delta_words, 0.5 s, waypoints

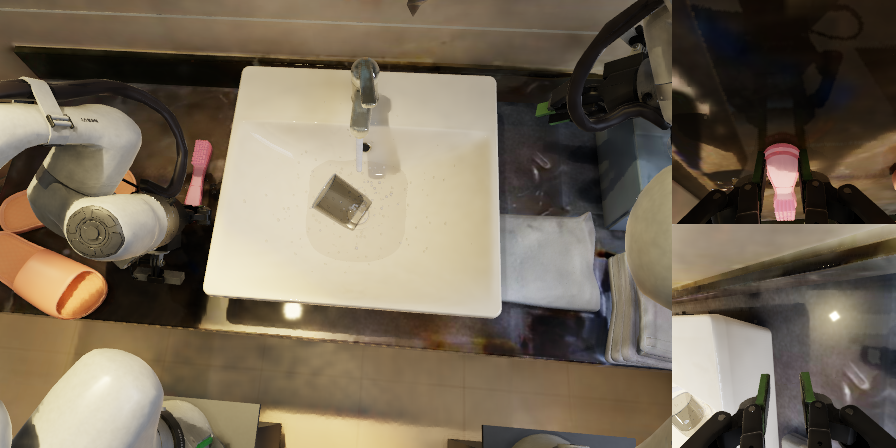R 343 792 489, -57 78 26, 80 60 -7, 32. L -317 904 360, 4 90 44, -100 0 9, 31. Camera 918, -4 94 34, 100 4 0

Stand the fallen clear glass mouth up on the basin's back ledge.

R right 0 tipaway 0 open 1 L up 29 near 1 tipaway 0 close 31
